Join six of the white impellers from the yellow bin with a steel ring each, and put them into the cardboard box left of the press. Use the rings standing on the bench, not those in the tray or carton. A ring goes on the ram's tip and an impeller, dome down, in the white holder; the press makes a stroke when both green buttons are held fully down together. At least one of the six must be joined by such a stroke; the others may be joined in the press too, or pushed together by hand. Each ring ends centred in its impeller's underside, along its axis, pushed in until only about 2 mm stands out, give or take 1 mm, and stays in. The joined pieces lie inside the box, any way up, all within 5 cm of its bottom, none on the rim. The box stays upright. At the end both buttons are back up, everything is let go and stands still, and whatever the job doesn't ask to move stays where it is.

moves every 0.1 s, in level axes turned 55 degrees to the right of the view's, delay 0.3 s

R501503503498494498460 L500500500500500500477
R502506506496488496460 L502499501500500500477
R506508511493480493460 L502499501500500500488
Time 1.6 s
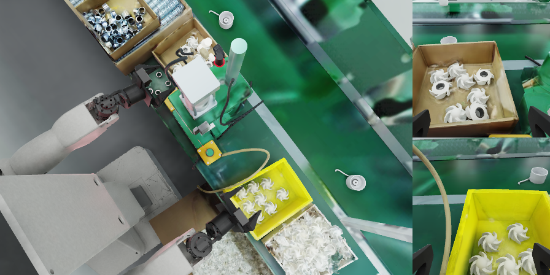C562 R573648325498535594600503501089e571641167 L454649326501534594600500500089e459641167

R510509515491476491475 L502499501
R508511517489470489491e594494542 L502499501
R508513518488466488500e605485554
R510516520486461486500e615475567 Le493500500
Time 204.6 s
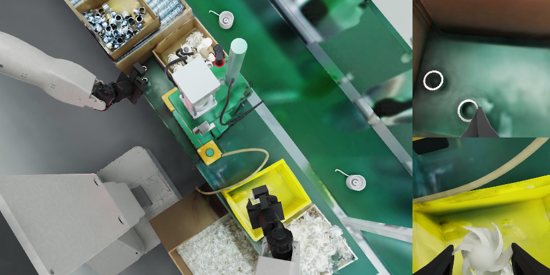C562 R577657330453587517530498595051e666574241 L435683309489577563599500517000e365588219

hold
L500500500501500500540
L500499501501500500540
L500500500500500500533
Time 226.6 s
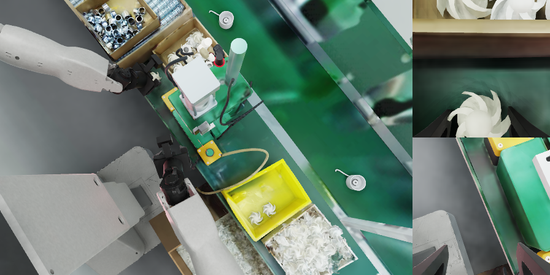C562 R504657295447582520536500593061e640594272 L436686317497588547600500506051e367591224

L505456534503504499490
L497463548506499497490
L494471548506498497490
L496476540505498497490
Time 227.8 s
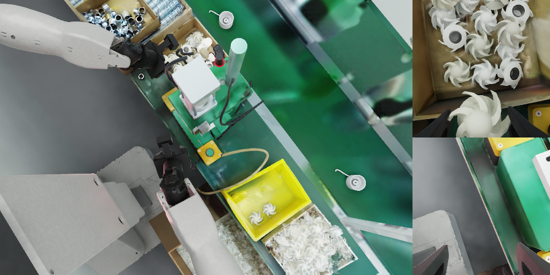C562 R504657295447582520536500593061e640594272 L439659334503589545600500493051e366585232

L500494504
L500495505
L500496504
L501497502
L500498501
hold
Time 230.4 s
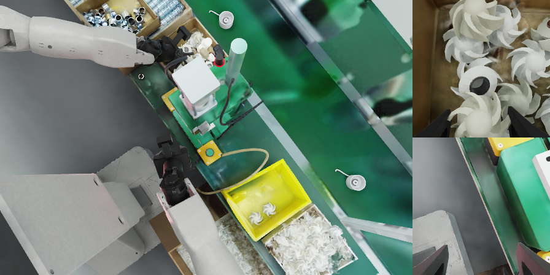C562 R504657295447582520536500593061e640594272 L432679352495586550599500510055e376600239

L500503498
L499502498
L498488498
L497473498
L501458494
L500449492502501501500
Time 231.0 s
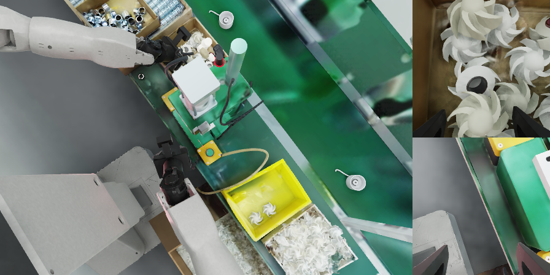C562 R504657295447582520536500593061e640594272 L432680351495586551599499510060e375600239

L508456480505504501500
L514470467506506501500
L514483466505505501500
L512493468503504501500
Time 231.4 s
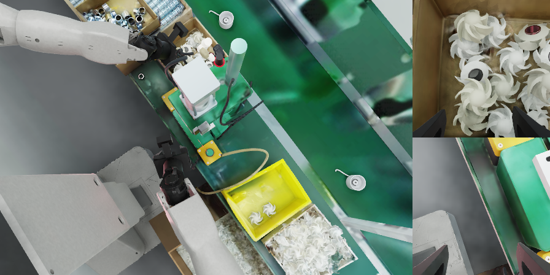C562 R504657295447582520536500593061e640594272 L434665348497586552600498509060e371594237

L507493480503502501500
L505494487
L504495492501501500500
L502496494
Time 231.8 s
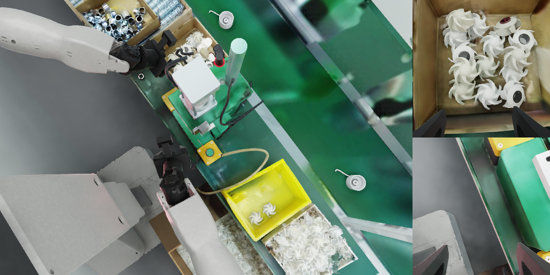C562 R504657295447582520536500593061e640594272 L439657338499582558600499503060e366587231

L500498497
hold
hold
hold
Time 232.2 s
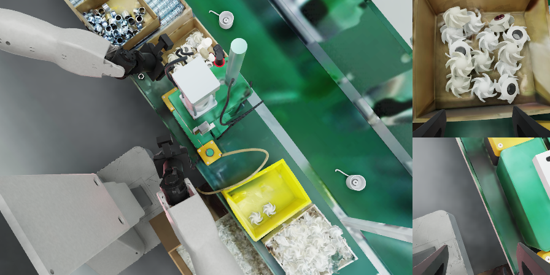C562 R504657295447582520536500593061e640594272 L440656335500581559600499502060e365586229

hold
hold
hold
hold
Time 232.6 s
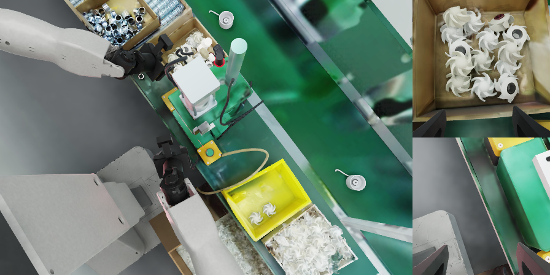C562 R504657295447582520536500593061e640594272 L440656335500581559600499502060e365585229

hold
hold
hold
hold
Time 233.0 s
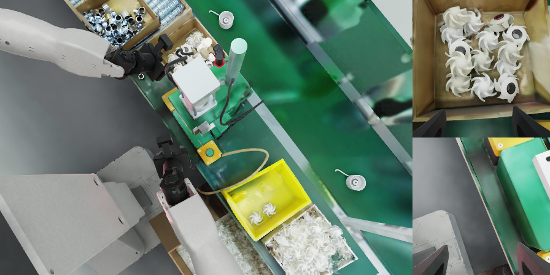C562 R504657295447582520536500593061e640594272 L440655335500581559600499502060e365585229

hold
hold
hold
hold
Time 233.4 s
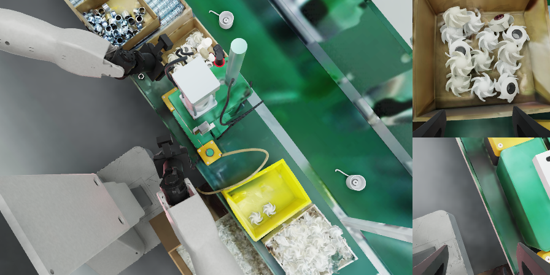C562 R504657295447582520536500593061e640594272 L440655335500581559600499502060e365585229

done
